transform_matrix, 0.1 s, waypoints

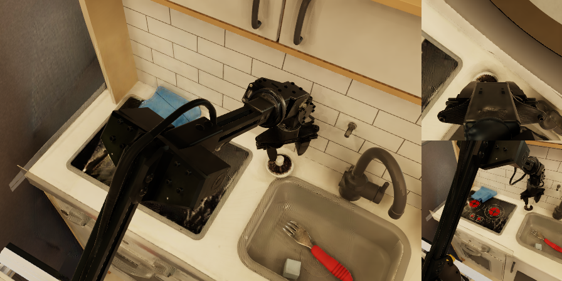R 434 -72 120, 16 -1 -99, 63 -77 11, 39. Camera 29 -168 729, 48 29 -83, 51 -86 0
matrix: 0.761 0.628 0.164 0.434 0.638 -0.770 -0.008 -0.072 0.122 0.110 -0.986 0.120; gripper: 0.039

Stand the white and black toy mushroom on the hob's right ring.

matrix: 0.759 0.639 0.125 0.427 0.644 -0.765 0.001 -0.072 0.096 0.080 -0.992 0.094; gripper: 0.000
